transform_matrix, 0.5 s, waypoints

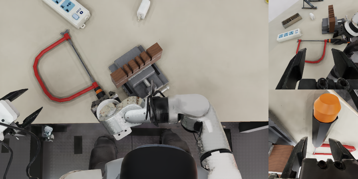R 228 133 21, 46 28 -84, -57 82 -4, 43. L 180 275 193, 67 -55 -50, -71 -66 -22, 49. Camera 59 37 934, 21 1 -98, 6 -100 0
right matrix: -0.683 -0.571 0.456 0.228 -0.499 0.820 0.280 0.133 -0.534 -0.036 -0.845 0.021; gripper: 0.043
left matrix: 0.207 -0.715 0.668 0.180 -0.507 -0.662 -0.552 0.275 0.837 -0.224 -0.500 0.193; gripper: 0.049

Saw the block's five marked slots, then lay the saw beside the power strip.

right matrix: -0.686 -0.558 0.467 0.224 -0.484 0.829 0.279 0.077 -0.543 -0.035 -0.839 0.109; gripper: 0.044
left matrix: 0.206 -0.715 0.669 0.180 -0.506 -0.662 -0.552 0.275 0.837 -0.225 -0.498 0.193; gripper: 0.050
